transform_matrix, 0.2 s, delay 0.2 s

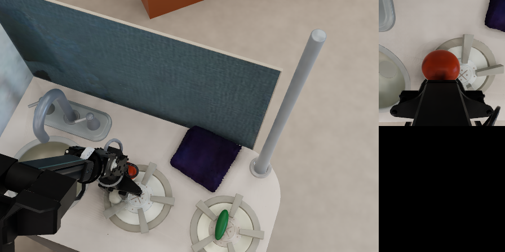R 282 -14 28, 0 -1 -100, -7 -100 1, 25. Camera 100 -204 886, 37 11 -92, 28 -96 0
matrix: 0.997 -0.072 0.005 0.282 -0.072 -0.997 -0.007 -0.014 0.005 0.007 -1.000 0.028; gripper: 0.025

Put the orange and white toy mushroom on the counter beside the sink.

matrix: 0.998 -0.065 -0.005 0.280 -0.065 -0.998 -0.011 -0.013 -0.004 0.011 -1.000 0.052; gripper: 0.000
